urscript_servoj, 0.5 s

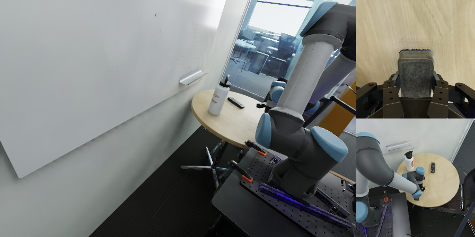R joints -258 -59 121 -144 -102 305, 436 178 56, -10 -24 -97, 93 -37 0, 44. Camera -681 169 625, 71 42 -56, 61 -77 20
servoj([-4.4982, -1.0225, 2.1157, -2.5118, -1.7854, 5.3238])
rq_move(123)

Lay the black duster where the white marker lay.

servoj([-4.5036, -1.0153, 2.1131, -2.5180, -1.7843, 5.3213])
rq_move(244)
